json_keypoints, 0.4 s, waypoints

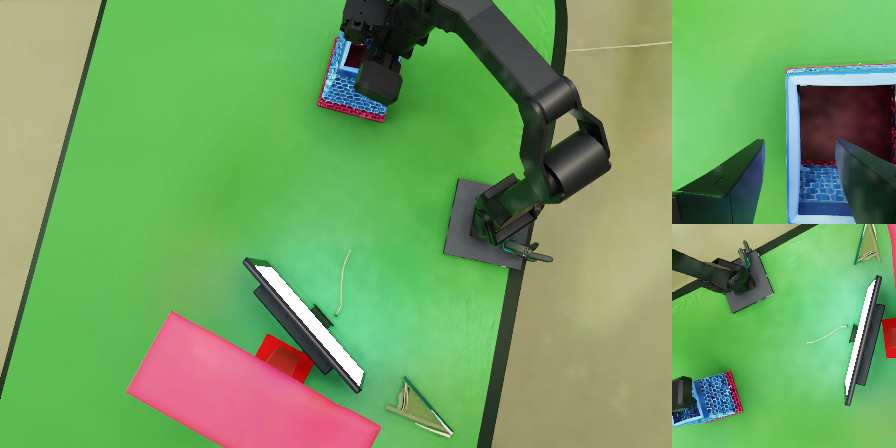R 271 -183 178, 35 15 -93, -6 -98 -18, 36. Camera 253 146 1005, 2 -9 -100, -98 -21 0
{"arm": {"points": [229.1, -200.5, 288.7, 272.7, -155.1, 182.7, 269.3, -210.4, 172.6]}}

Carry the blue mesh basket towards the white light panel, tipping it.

{"arm": {"points": [243.4, -192.6, 250.6, 287.0, -147.4, 144.6, 283.7, -202.4, 134.6]}}
